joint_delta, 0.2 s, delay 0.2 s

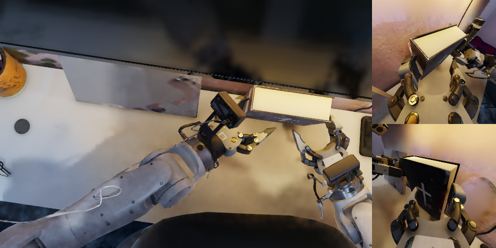R joints -100 -39 68 -96 -64 -5 -44, 397 -228 192, 81 55 21, 53 -83 16, 74. L joints 67 -70 -33 -103 56 8 -11, 401 -111 207, 62 -76 -18, -74 -65 19, 75. Camera 196 32 1031, 21 2 -98, 8 -100 0

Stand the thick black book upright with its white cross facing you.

R504499491493490493497495 L498496505493497487504495
